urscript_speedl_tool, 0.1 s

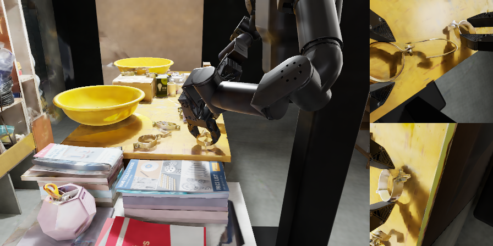R 112 431 1128, -41 84 -35, 37 -19 -91, 57. L 86 435 929, 24 84 48, 85 5 -52, 69. Camera 459, 0 37 93, 100 -1 0

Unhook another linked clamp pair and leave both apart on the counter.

speedl(in_tool([0.013, -0.017, 0.005, 0.01, -0.01, -0.14]), a=5) # right
rq_move(217) # right
speedl(in_tool([-0.006, 0.012, 0.011, -0.14, 0.01, 0.08]), a=5) # left
rq_move(186) # left
